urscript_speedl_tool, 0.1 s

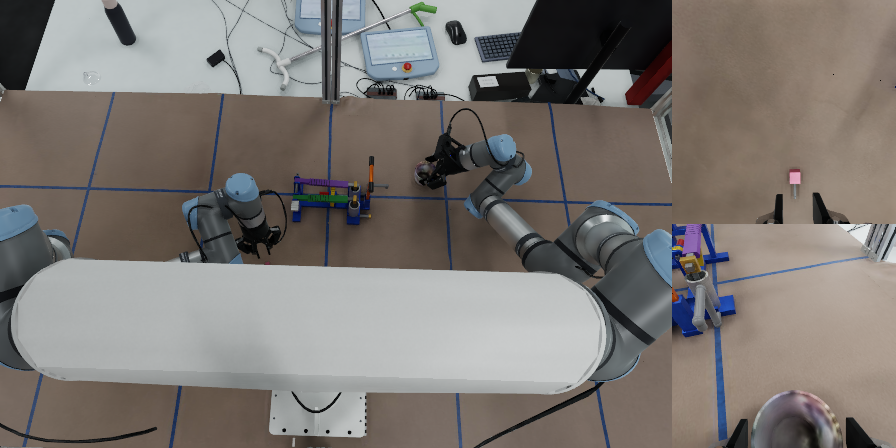R 314 1459 821, -58 79 18, 30 0 95, 87. L -201 1422 522, 7 98 -21, 94 0 34, 30. Camera 1505, 1 92 40, 100 -1 0

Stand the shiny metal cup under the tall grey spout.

speedl(in_tool([0.000, 0.000, 0.000, 0.00, 0.00, 0.00]), a=5) # right
rq_move(12) # right
speedl(in_tool([0.004, 0.000, 0.005, -0.01, -0.06, -0.02]), a=5) # left
rq_move(167) # left
